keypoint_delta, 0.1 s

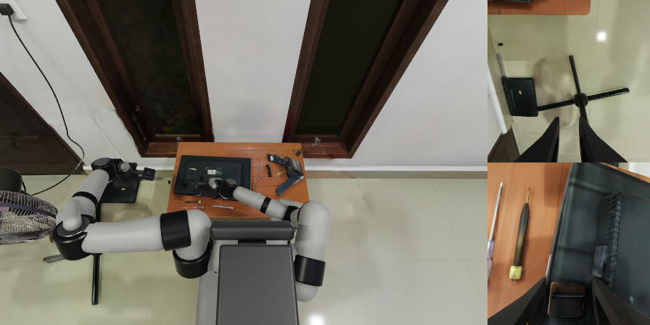R -194 1146 588, -55 82 17, -10 -27 96, 40. L -440 968 516, 0 100 1, 0 1 -100, 17. Camera 1191, 0 84 54, 100 -1 0

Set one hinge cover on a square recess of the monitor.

R503484501501501497501497506 L500500500500500496500500505
